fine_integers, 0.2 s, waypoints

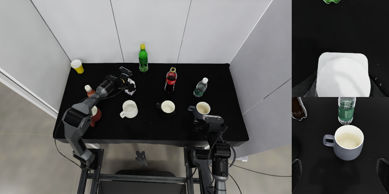R 150 -325 193, 78 -8 -63, -9 -100 1, 98. L 426 86 110, 45 -27 -85, -52 -85 0, 52. Camera -120 -35 977, 47 2 -88, -1 -100 -2
15033,-32511,19267,27866,-1147,13339,9765,42614,8649,11049,27807,-7815,7905,5206

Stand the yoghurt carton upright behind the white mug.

15034,-32512,19269,27861,-1146,13343,9844,43556,7669,10519,27921,-7483,8276,1183
